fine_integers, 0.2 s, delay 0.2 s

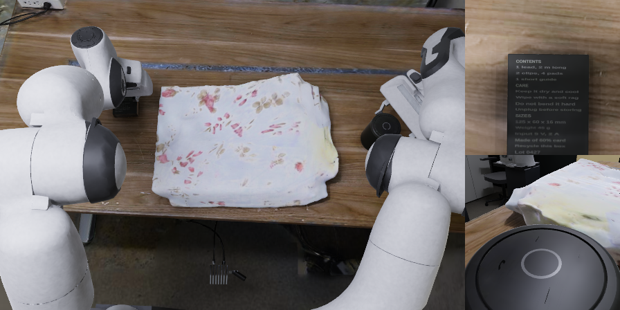R 551 -433 78, -43 71 -56, 85 53 2, 76. L 610 311 76, 1 0 -100, 10 -99 0, 76. Camera 59 -17 1115, 35 1 -93, 3 -100 1
55113,-43333,7842,-10764,-19519,-5920,7559,60972,31122,7639,-31368,-1575,-134,7586

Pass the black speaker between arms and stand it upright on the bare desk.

55148,-43727,7744,-10740,-19679,-5582,7148,60660,31046,8039,-31390,-1554,-117,7800
